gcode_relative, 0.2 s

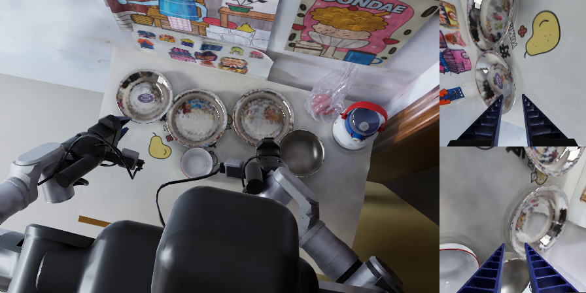R 333 -88 57, 45 13 -88, 85 23 47, 32. L 327 275 54, 57 -37 -73, -73 18 -66, 31. Camera 99 -12 1435, 16 3 -99, 19 -98 0

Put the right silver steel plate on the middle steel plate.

T1 G91 G1 X1.4 Y0.2 Z-4.3 A0.0 B0.0 C0.0 S31.5
T2 G91 G1 X0.3 Y-0.3 Z0.3 A-0.1 B0.0 C0.2 S30.5
